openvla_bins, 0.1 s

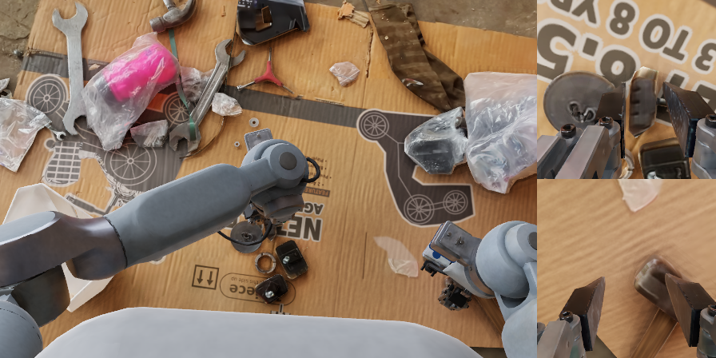R 308 183 1133, -2 28 96, 56 -80 24, 46. L 0 73 1216, -3 28 96, 96 -26 10, 27. Camera 1211, 0 -27 -96

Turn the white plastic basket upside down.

144 131 127 127 135 152 119 128 128 128 128 128 128 82
